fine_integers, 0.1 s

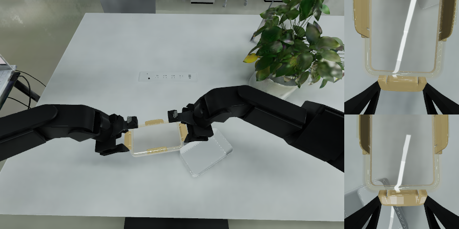R 421 -18 117, -6 42 -91, 99 14 0, 63. L 391 181 110, 5 -38 -92, -99 -16 1, 62. Base. Camera 221 27 593, 49 0 -87, 1 -100 0
42087,-1787,11749,-18220,-21066,-4002,6255,39075,18128,11008,21697,-18472,4213,6236,0,0,0

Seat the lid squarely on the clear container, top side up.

42048,-3765,11759,-17746,-21501,-3837,5122,38126,16006,11345,22134,-17987,4363,5174,0,-4,-9
